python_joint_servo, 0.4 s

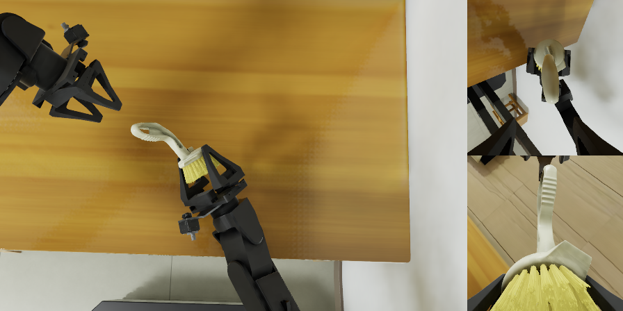R joints -9 17 33 -85 28 -18 -20, 463 -67 158, 78 52 34, 13 -67 73, 65. L joints 70 -24 -59 70 113 45 -89, 505 68 278, -33 -68 -65, 16 -72 68, 51. Camera 243 -145 1019, 25 1 -97, 3 -100 0
right.servo_j([-0.151, 0.292, 0.577, -1.484, 0.494, -0.315, -0.353])
right.gripper.move(0.065)
left.servo_j([1.218, -0.420, -1.038, 1.228, 1.974, 0.784, -1.559])
left.gripper.move(0.051)

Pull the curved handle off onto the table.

right.servo_j([-0.160, 0.272, 0.589, -1.466, 0.504, -0.332, -0.380])
right.gripper.move(0.025)
left.servo_j([1.263, -0.410, -1.108, 1.188, 2.033, 0.782, -1.547])
